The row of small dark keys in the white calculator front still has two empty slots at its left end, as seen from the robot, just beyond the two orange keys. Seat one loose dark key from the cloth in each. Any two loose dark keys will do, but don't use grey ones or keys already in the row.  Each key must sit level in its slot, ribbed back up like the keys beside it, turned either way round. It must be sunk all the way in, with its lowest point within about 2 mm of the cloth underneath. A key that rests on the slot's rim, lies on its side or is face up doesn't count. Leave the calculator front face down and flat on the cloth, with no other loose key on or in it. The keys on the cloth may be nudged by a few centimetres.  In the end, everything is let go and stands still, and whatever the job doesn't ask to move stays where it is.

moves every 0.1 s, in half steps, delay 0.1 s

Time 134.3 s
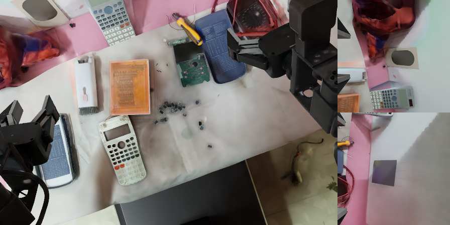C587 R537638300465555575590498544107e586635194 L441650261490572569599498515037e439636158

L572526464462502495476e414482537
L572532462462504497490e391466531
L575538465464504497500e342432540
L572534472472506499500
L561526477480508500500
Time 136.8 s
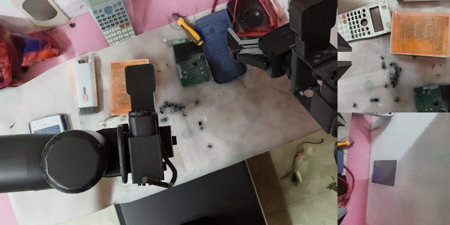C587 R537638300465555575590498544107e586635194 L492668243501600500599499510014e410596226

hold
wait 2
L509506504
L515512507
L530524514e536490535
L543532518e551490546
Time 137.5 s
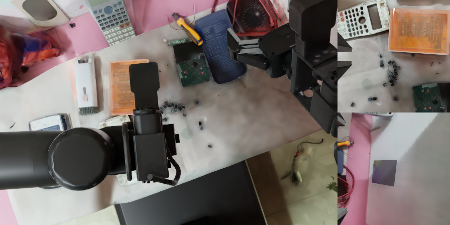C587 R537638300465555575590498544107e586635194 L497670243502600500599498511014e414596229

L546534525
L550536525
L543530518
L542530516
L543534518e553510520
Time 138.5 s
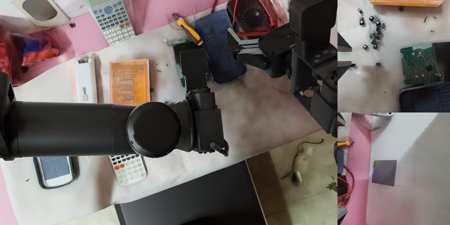C587 R537638300465555575590498544107e586635194 L516684252501600500599499510014e435600240

L513516504
L509514504
L508512501
L506512501
L504514501
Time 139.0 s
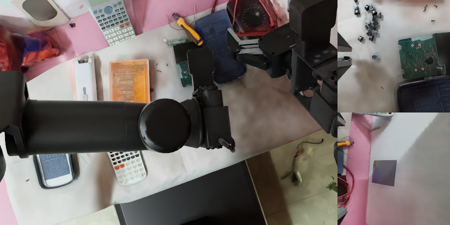C587 R537638300465555575590498544107e586635194 L518686253501600500599499510014e438601240

L502514502e504520491
L502512500e504520489
L502508498
hold
hold
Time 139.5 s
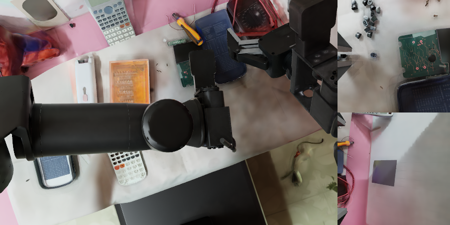C587 R537638300465555575590498544107e586635194 L519689253500600500599500510014e439604238

hold
L499506504500490500500
L497510504500482500500
L496510501500486500500
L498510500
L500510500
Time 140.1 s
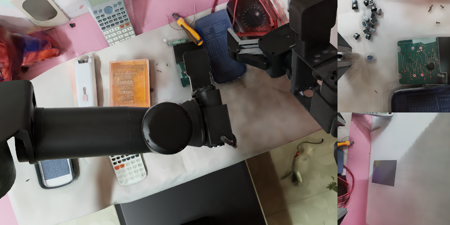C587 R537638300465555575590498544107e586635194 L519691254501600500598499519014e439606237

L500510500
L500510498
L500508498
L500506498e501512492
L500504498e499512492
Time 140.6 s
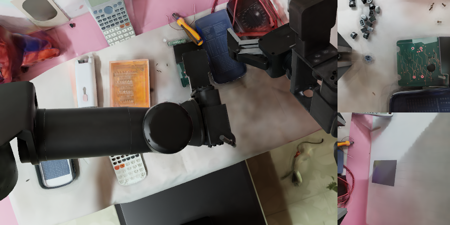C587 R537638300465555575590498544107e586635194 L519692254500600501598499518014e440607237

hold
hold
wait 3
L498496500
L498492500
L502492500
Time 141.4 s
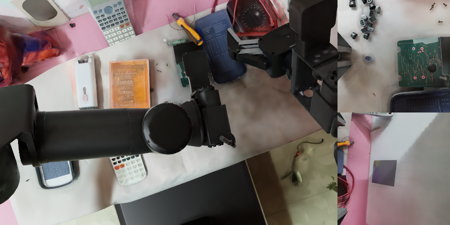C587 R537638300465555575590498544107e586635194 L518692254500600500598500519014e440608236

L502494500
hold
hold
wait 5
L502500500500500500495
L502500500500500500495
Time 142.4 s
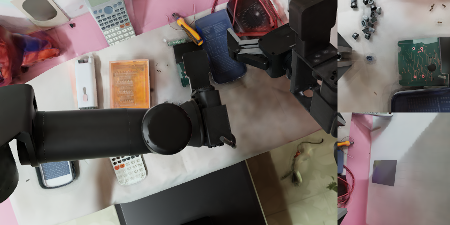C587 R537638300465555575590498544107e586635194 L518691254501600500598499519012e439608236

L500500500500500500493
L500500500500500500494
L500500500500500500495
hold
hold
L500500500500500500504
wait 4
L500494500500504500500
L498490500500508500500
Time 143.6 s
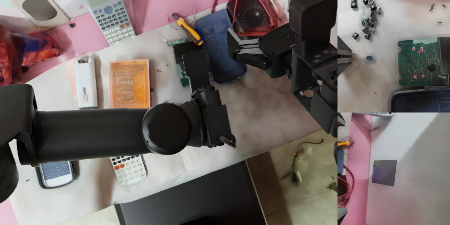C587 R537638300465555575590498544107e586635194 L518691254500600500598500518006e438607236

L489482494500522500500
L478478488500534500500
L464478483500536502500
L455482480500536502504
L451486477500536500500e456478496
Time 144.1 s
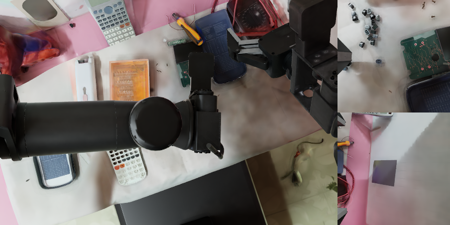C587 R537638300465555575590498544107e586635194 L513686250500600499600500490000e435602238

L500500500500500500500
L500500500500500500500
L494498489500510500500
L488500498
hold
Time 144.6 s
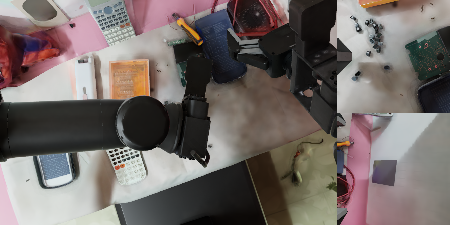C587 R537638300465555575590498544107e586635194 L510685249500600500599500484000e431600238

hold
L500502500500488500514
L504504501500474500513
L512504500498468498510
L516504501498468498500
L522502504498466500500
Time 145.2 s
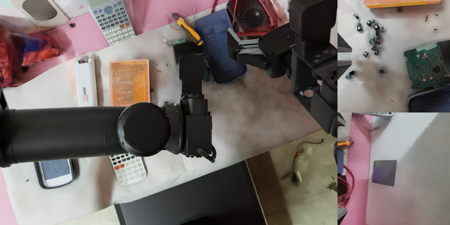C587 R537638300465555575590498544107e586635194 L511686251500600500600500506013e432604236

L526502503498468498500
L520500502498482498500
L512506502500484500500
L513508504500480500500e516506503
L514510501498482500500e518504503
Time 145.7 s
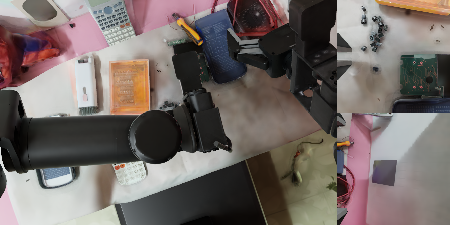C587 R537638300465555575590498544107e586635194 L516687252500600500596500528013e435609234

L508506501500490500500
L504510501500486500500
L502514498500480500500
L505514497500480500500
L505510497500484500500
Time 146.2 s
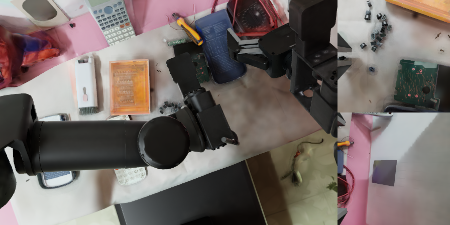C587 R537638300465555575590498544107e586635194 L517689253500600500591500542013e437611233

L503508496498486498500e506502501
L502504498498492498500e503496505
hold
hold
hold
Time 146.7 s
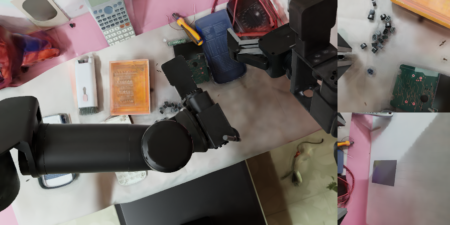C587 R537638300465555575590498544107e586635194 L517690253501600500588500548013e438611233

hold
L502504500
L502508500
L500510500
L498510498
L500508498
L500506500
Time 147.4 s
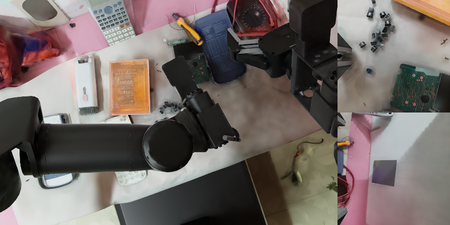C587 R537638300465555575590498544107e586635194 L517691253501600500588499548013e438612233

L500504500
L498504498
Le503494505
Le503494507
hold
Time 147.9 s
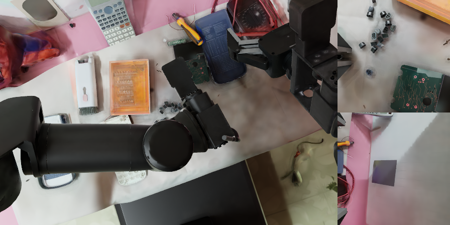C587 R537638300465555575590498544107e586635194 L517692252501600499588500548013e439611233

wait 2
L500500500
L500500502
L500498502500500500495
L500500502500500500495
L500500500500500500494
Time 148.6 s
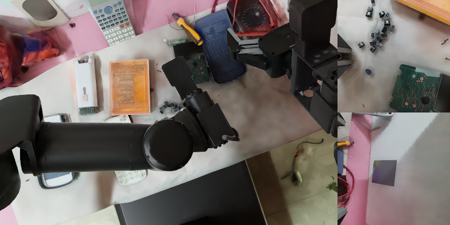C587 R537638300465555575590498544107e586635194 L517692253501600500588499548007e439611234

L500500500500500500495
hold
hold
hold
L500500500500500500504
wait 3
L500498500
L500496500
L500492500
L500490500
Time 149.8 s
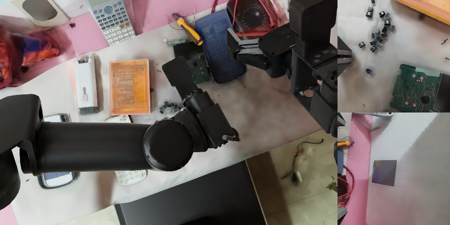C587 R537638300465555575590498544107e586635194 L517691253501600500588500547005e439611234

L500494502
hold
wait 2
L498494502500504500500
L496490499500508502500
L491482496502522500500
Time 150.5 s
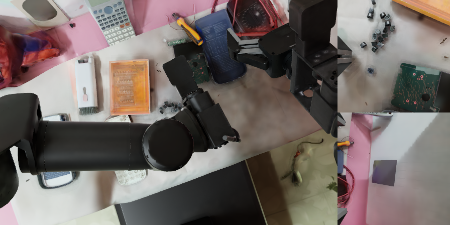C587 R537638300465555575590498544107e586635194 L517690253500600500589500545005e437609235

L485480493502534500500
L472482489500536500500
L464484485500536500500
L458488484502536502500
L459490482502536500500
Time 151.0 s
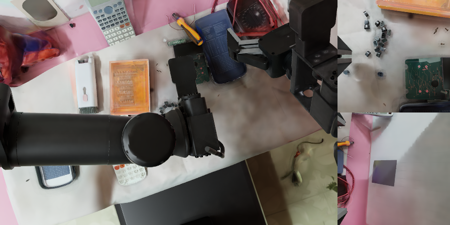C587 R537638300465555575590498544107e586635194 L510685249500600500599500514005e430601237

L459492482500536500500
L459494482500536502500
L460496483502536502500
L459498482502536500500
L457500482500536500500e471484491
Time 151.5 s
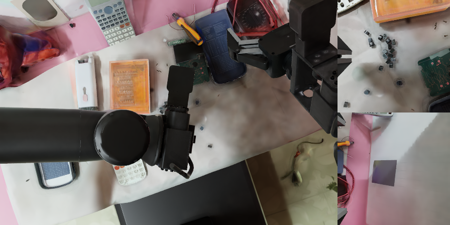C587 R537638300465555575590498544107e586635194 L501684244501600500598499480006e423593237

L457500482500536502500e474488489
L463500481500536500500
L461500481500538500500
L459502480500536500500
L459504480502536500500
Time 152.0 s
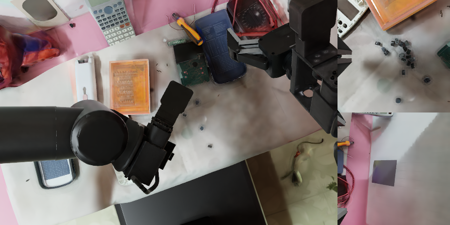C587 R537638300465555575590498544107e586635194 L492684239501600500587499451006e418588236

L459506480502536502500
L459506480500536502500e483492491
L459506480500536502500e482496489
L463508479500534500500
L478504486500520500500
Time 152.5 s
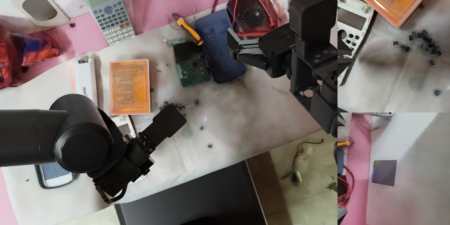C587 R537638300465555575590498544107e586635194 L481686234501600500563500422006e414585235

L480506488500518500500
L478508488500524500500
L476508487498520502500
L485504493500512500500
L487506494500514500500
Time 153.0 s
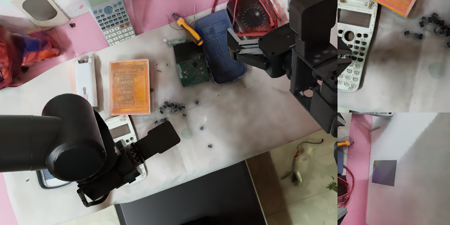C587 R537638300465555575590498544107e586635194 L476687232501600500550500414006e413583234

L489508492500516500500
L489508494500516502500
L489508492500516502500
L493506495500512500500
L495508495500512500500
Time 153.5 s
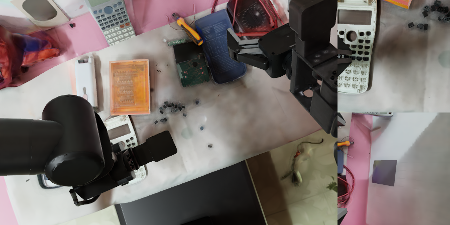C587 R537638300465555575590498544107e586635194 L474689230500600500539500408006e413583234

L496510497500514500500
L499506496500510500500
Le499508496
Le497508495
hold
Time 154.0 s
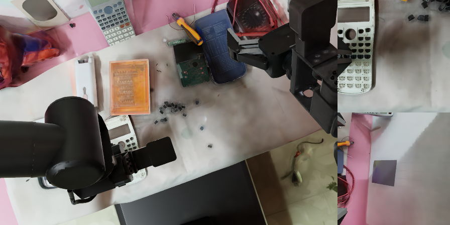C587 R537638300465555575590498544107e586635194 L473690230500600500532500405006e413583234

hold
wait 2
L498502500
hold
hold
L498502498
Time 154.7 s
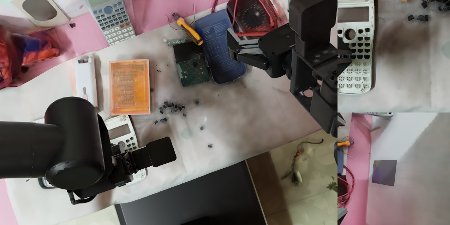C587 R537638300465555575590498544107e586635194 L473690230500600500532500405006e413584234

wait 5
L500502500
L500504500
hold
hold
L500504500
L500504500
L500504502
L500504502
L500504500
L500504500
hold
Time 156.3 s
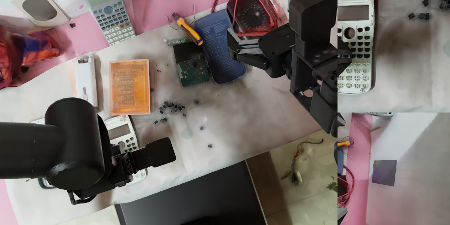C587 R537638300465555575590498544107e586635194 L473691229501600500532500405006e413584234

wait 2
L500502502500500500514
L500502502500500500508
L500502500498500500505
L501502494
L501500496
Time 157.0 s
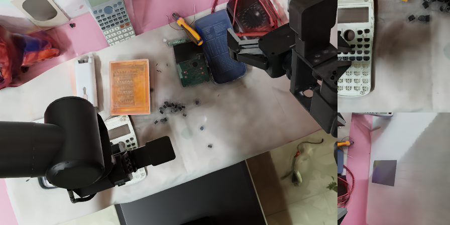C587 R537638300465555575590498544107e586635194 L473691230501600500532500405013e413584234

L501500496
L501500496
L501498496
L504490499500504500500
L508482499500510500500
L529474518500524500500
L547470535500536500500
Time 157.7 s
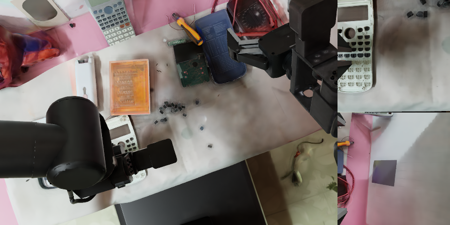C587 R537638300465555575590498544107e586635194 L475689230500600498524498403013e416583236

L558476547504534499500
L560484550504530501500e554500528
L553488542502526500500e545510520
L560492537500524498500
L562496540500526498500
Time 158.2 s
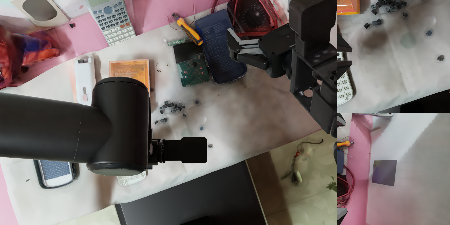C587 R537638300465555575590498544107e586635194 L489685240500600498496498400013e430581244

L555496543502524498500e548504515
L550502540502524500500e543510510
L557506533500524500500
L553504532502522498500
L528502525502514500500e513524498
